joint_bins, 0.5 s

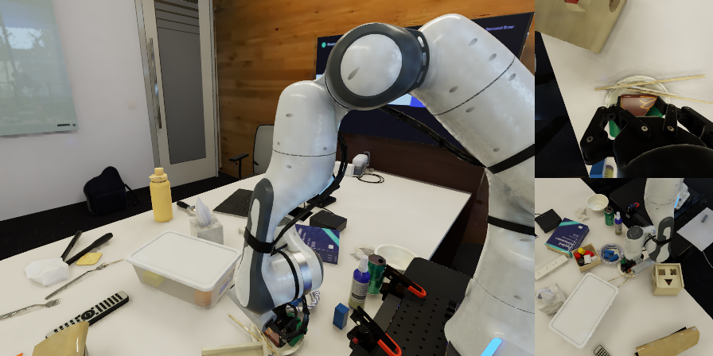R joints 26 49 1 -132 48 181 74, 409 135 13, 0 0 -100, 99 -15 0, 78. Camera 92 549 642, 61 -72 -34, -76 -65 3

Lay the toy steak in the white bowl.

136 113 122 117 129 122 131 108
